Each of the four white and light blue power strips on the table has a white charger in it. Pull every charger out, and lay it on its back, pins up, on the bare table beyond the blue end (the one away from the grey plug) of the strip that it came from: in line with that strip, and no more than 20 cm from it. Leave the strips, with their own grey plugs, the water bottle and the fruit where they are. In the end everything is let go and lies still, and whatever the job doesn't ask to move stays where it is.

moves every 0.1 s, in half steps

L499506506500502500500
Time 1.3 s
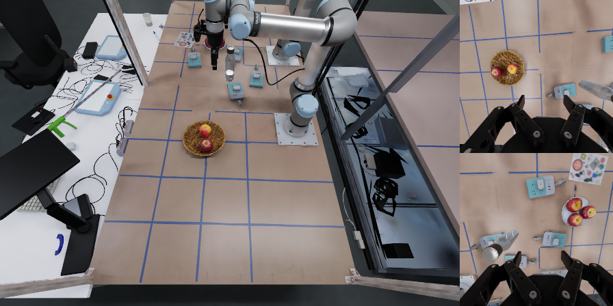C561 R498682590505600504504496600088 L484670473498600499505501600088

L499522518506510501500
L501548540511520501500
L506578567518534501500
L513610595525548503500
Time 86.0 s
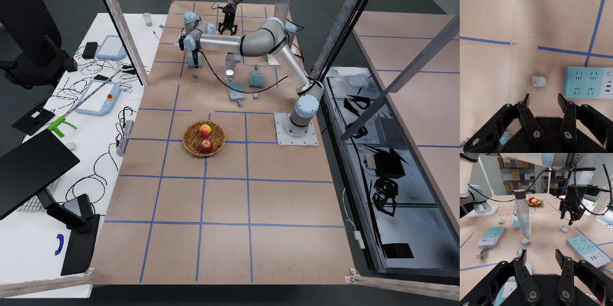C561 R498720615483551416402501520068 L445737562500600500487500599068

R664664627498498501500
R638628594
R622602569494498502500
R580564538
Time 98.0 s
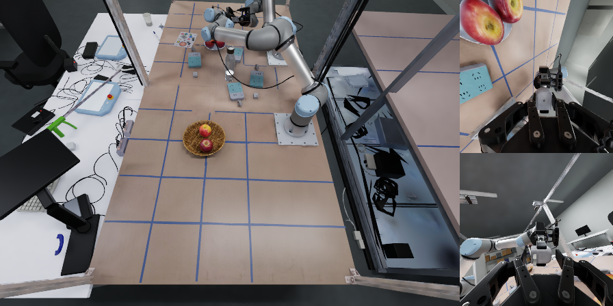C561 R512699645445458428417535543068 L514701648555543572493417555036

R501502502498500501460
R501502502498500501460
R501500502498500501460
hold
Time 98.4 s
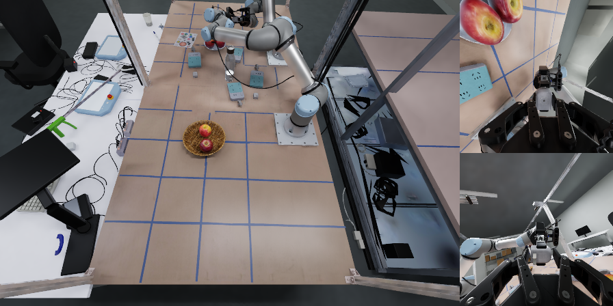C561 R512699646445458428417535543052 L514701648555543572493417555036

R500498500500500500460
R500498500500500500460
R500500500500500500460
R500500500499500498460
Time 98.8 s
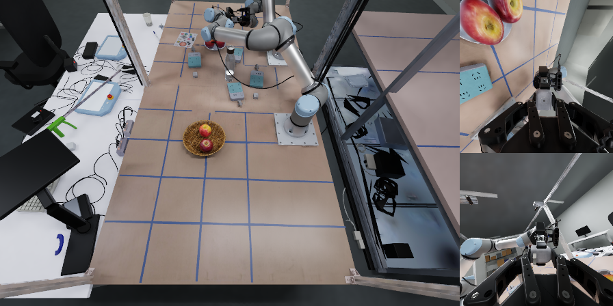C561 R512699646445458428417535543046 L514701648555543572493417555036

L499502498500500500532
L499502498500500500532
R505506506 L492496491500500500532
R511514514 L486492483500500500532
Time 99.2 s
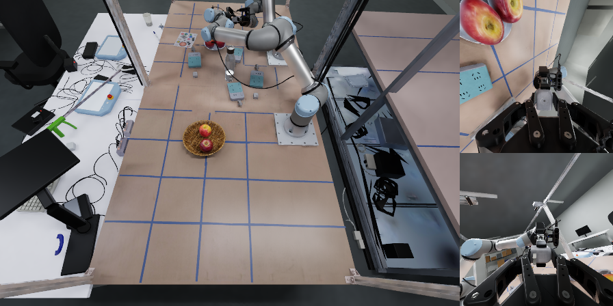C561 R512699646445457428417536543046 L514701648555542572493417555050

R515524519502502499490 L482488478500500500524
R516532520503502497490 L480482478501500502510
R514536517508502491490 L485482484
R513540516512504486490 L488486489
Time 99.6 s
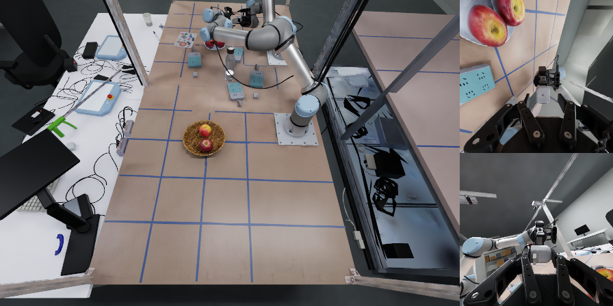C561 R514702648444459428418537543046 L512701646555542572493417555067

R510542512518506475490 L492488493
R509544511522510467490 L495490497
R509546511529512459490 L496490498
R507548512531514452490 L496490498
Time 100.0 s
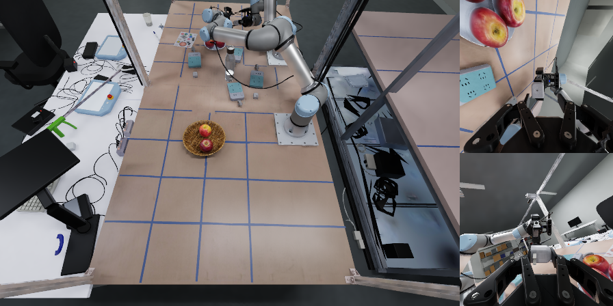C561 R515707649437473427424543549046 L512700645555542572493417555067

R507548512534514450490 L497490500
R506548513534516447490 L497492500
R506548513536516446490 L497494500
R507548515536516446490
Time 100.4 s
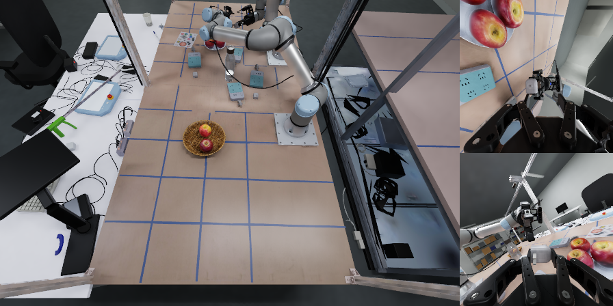C561 R516713650430498428437551559046 L511699645555542572493417555067

R507546515536516446490
R508546517536516446490
R508546517536516446490
R509546518537516447490 L498502501
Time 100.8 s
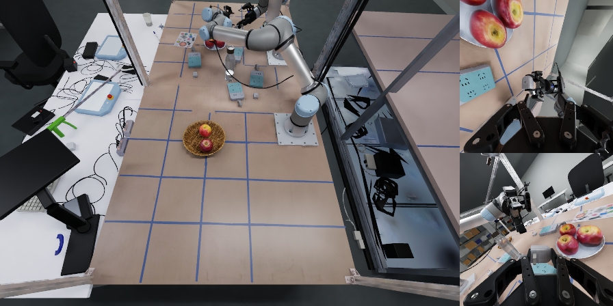C561 R517719651429524434454554570046 L511699645555542572493416555067

R509546518537516447490
R511544517537516447490
R511544517536516446490
R511544517536516446490 L498504501
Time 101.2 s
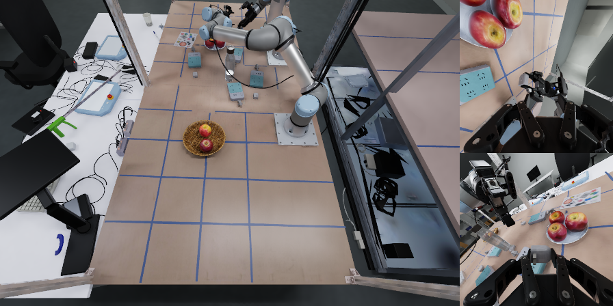C561 R518724653432546443468552579046 L511698645555542572493416554067

R511544517536516446490 L498504501
R511542517537514447490 L498504501
R512542518537514447490
R512542518537514447490 L498500501
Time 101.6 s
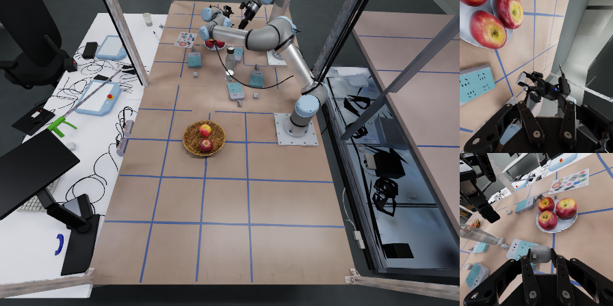C561 R520730655445571456486544589046 L511699645555542572493417555067

R512540518537516447490
R511540520537516447490 L498498501
R511540520537516447490
R511538520537516447490 L498498501
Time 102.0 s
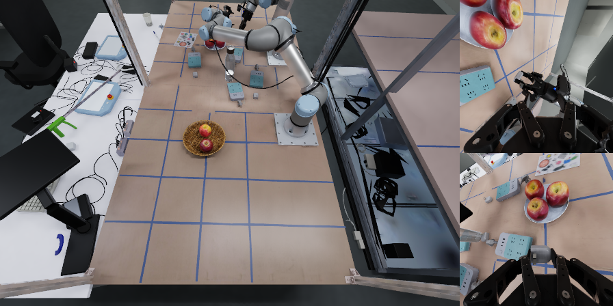C561 R522735656461587470501532595046 L510699646555542572493417555067

R512538521537514447490
R512538521537514447490 L498500501
R511538520535514448490 L498500501
R509538518534514452490
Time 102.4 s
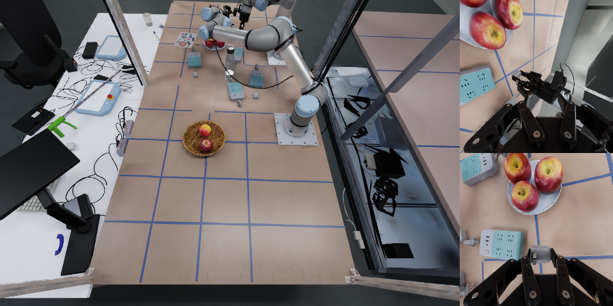C561 R524740658481597485512517598046 L510699646555542572493417555067

R505528516525510464490
R504526515523508471490 L498500501
R503526513518506478490
R503522510513504482490
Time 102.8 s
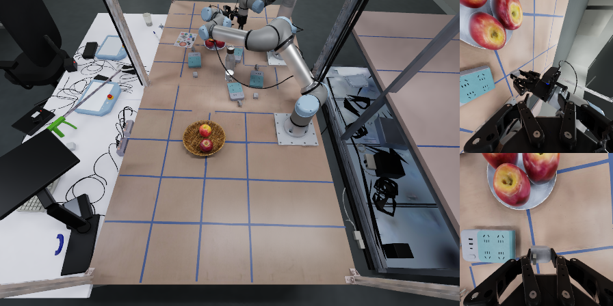C561 R525744660494600495518505598046 L510699646555542572493417555067

R502524509510502487490
R501524507508502491490 L498500501
R501524507505502493490 L497500500
R499520506505500496490 L497500500
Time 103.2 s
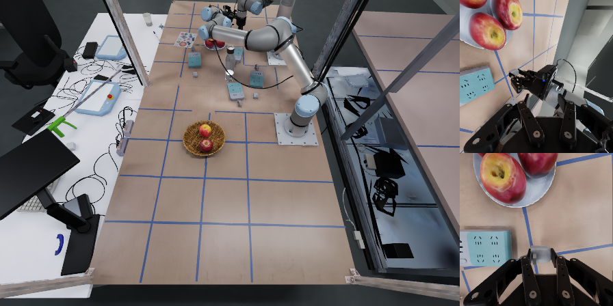C561 R525747660499600499519501598046 L510699646555542572493417555067

R501520504 L500500500
R500518503 L500500500
R500518503
R500516503
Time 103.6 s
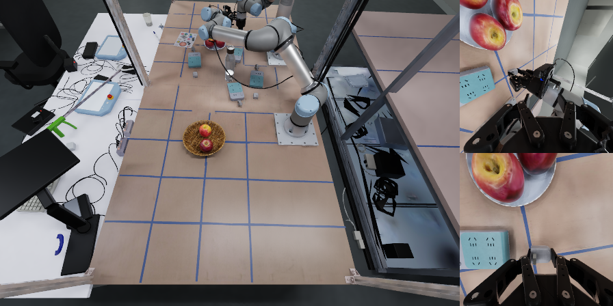C561 R525749661500600500519500598046 L510699646555542572493417555067

R498516501
R498514501 L500498500
R498512501
R498510501
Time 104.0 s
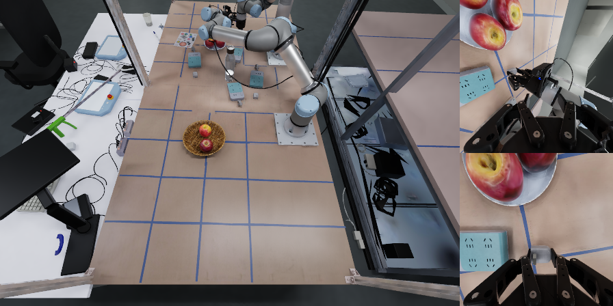C561 R525751661500600500519500598046 L510699646555542572493417555067

R500510500
R500510500
R500510500
R498508501
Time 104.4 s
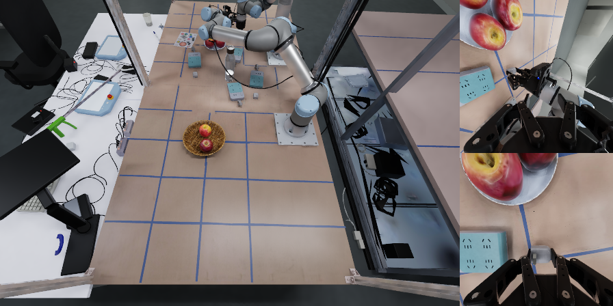C561 R526752661500600500519500598046 L510699646555542572493417555067

R498508501
R498508501
R498508501
R498508501
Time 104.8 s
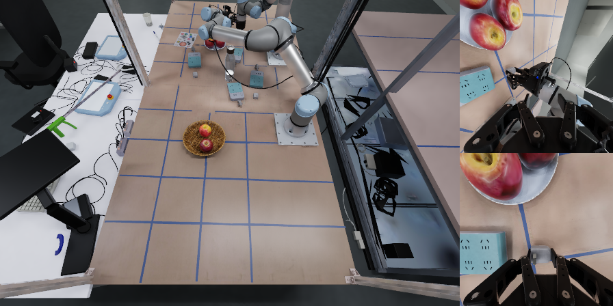C561 R525753661500600500519500598046 L510698646555542572493417555067

R498508501
R498508501 L498500501
R498508501
R498506501
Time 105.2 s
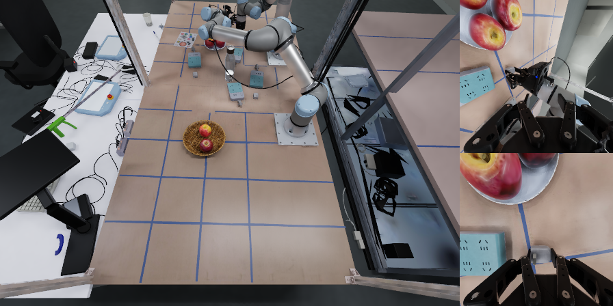C561 R525754661500600500519500598046 L510698646555542572493416555067

R498504501
hold
hold
hold
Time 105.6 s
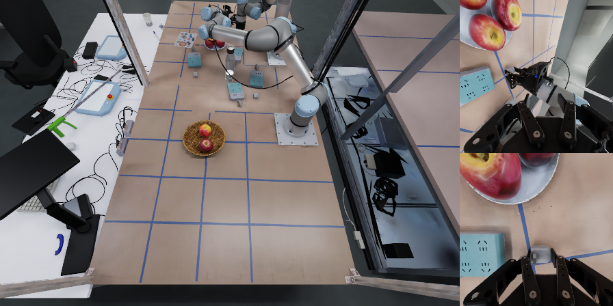C561 R525754661500600500519500598046 L509698646555542572493416555067

hold
hold
hold
hold
R502500499500502500522
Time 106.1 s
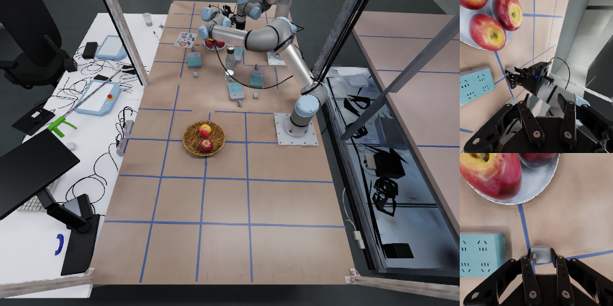C561 R525754661500600500519500598046 L509698646555542572493417555067

R502500499500502500522
R502490499500502500522
R500480500500500500522
R500454500500500500522
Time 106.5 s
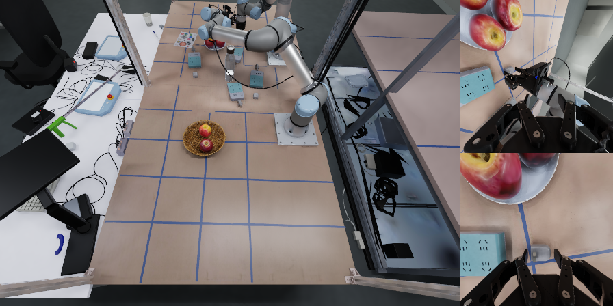C561 R526754661500600500519500598065 L509698646555542572493417555067

R498432501500500500506
R498406501
R498388501
R498388501
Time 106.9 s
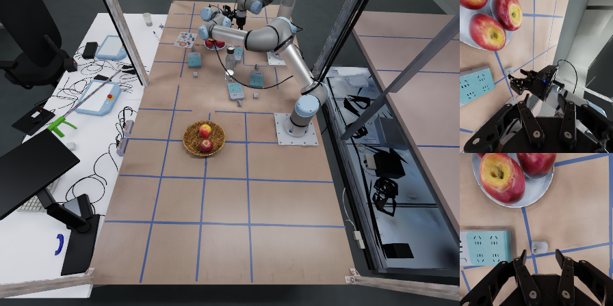C561 R525744661500600500519500598068 L509698646555542572493417555067

R498394501
R500416500
R500434500
R500456500
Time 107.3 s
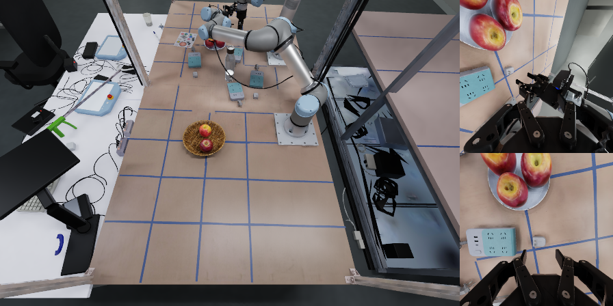C561 R525733661500600500519500598068 L509699646555542572493417555067

R498472501
R498484501
R498492501
R498496501
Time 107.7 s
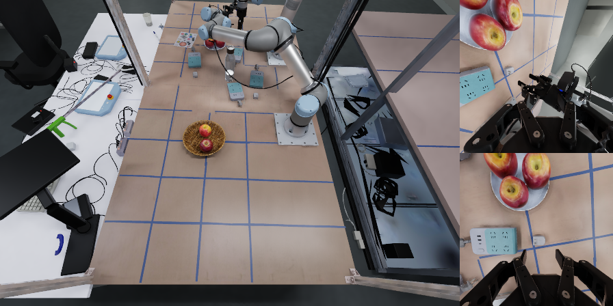C561 R525731661500600500519500598068 L509699646555542572493417555067

hold
hold
hold
hold
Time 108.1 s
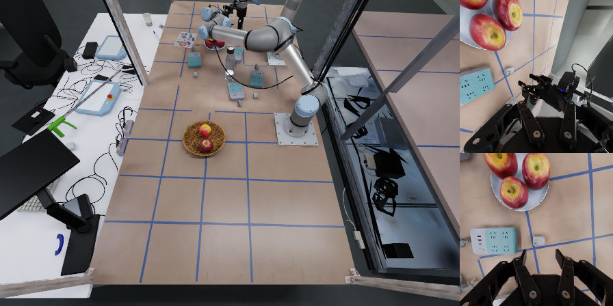C561 R525731661500600500519500598068 L509699646555542572493417555067

hold
hold
hold
hold
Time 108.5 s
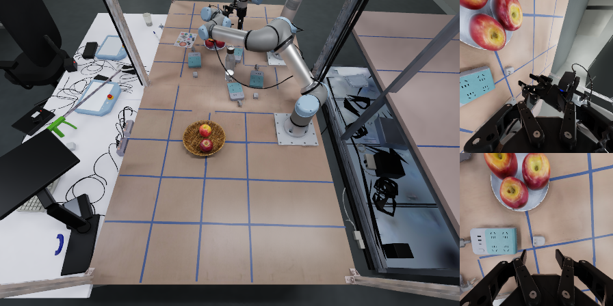C561 R525731661500600500519500598068 L509699646555542572493417555067

hold
hold
hold
hold
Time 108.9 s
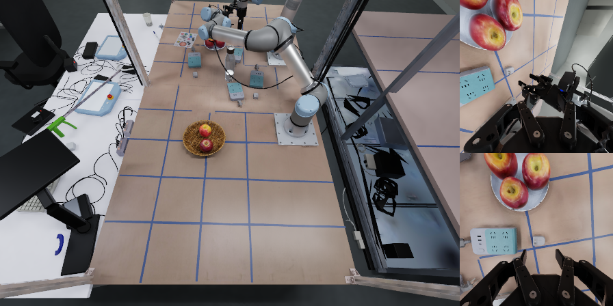C561 R525731661500600500519500598068 L509699646555542572493417555067

done
